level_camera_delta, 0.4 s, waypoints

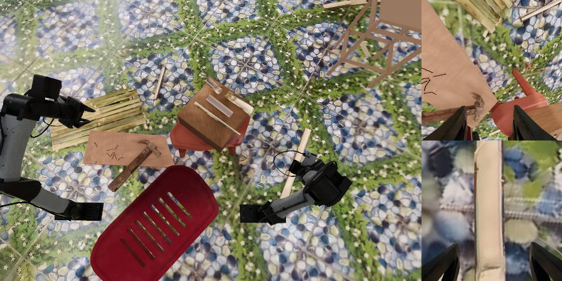R 482 1143 179, 20 88 44, 91 0 -41, 67. L -480 786 324, 29 93 24, 44 -35 83, 44. Camera 1199, 0 96 27, 100 0 0

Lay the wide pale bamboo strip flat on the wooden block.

R505542516500500501501 L500500500500500500501
